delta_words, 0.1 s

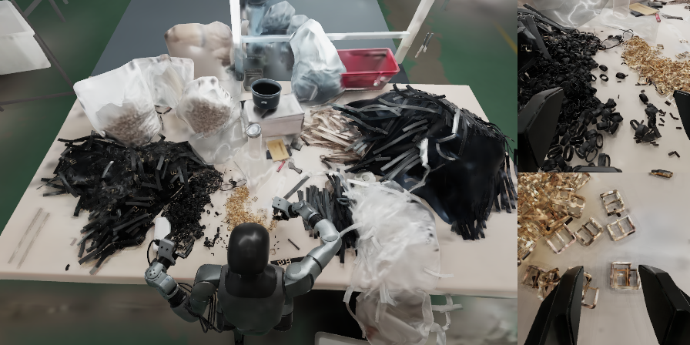R 82 1127 478, -62 76 19, 32 2 95, 39. L -284 1010 329, 40 27 88, 91 0 -41, 82. Camera 1159, 1 85 53, 100 -1 0

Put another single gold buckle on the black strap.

R up 1 away 6 cw 1 open 1 L right 0
